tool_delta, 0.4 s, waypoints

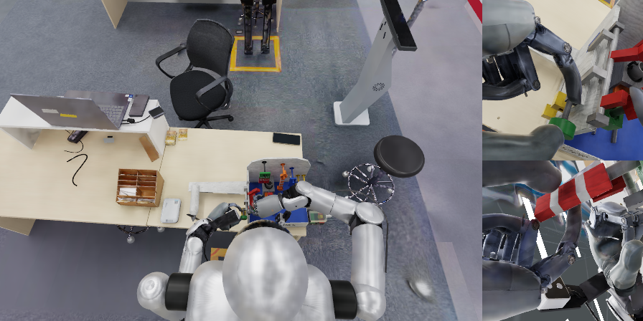R 36 1039 356, -61 45 66, -74 -1 -68, 21, tips 44 128 101, 41 155 116, 15 109 55, -1 115 59, -24 114 57. L -21 1069 321, 83 56 -5, -8 3 -100, 27, tips 41 -121 91, 44 -144 128, 17 -105 64, 1 -110 63, -23 -110 63. Camera 1316, -1 88 47, 100 1 0

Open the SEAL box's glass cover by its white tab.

R496500471499499501506r500500500 L500500500500500500503t500500500i500500500
